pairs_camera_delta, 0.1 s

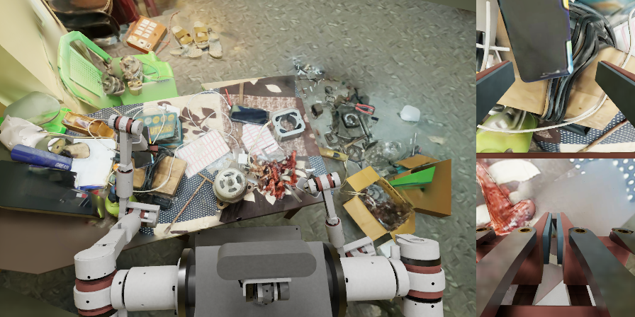R 279 127 1236, 15 13 98, 85 49 -20, 5. L -382 -12 1210, -1 32 95, 100 -7 3, 78. Camera 1239, -1 -34 -94

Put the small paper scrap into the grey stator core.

R: position x=-3 y=-25 z=-17 rotation rx=-2.5 ry=-0.6 rz=+6.6 grip=-2 | L: position x=+0 y=+0 z=+0 rotation rx=-0.1 ry=+0.0 rz=+0.0
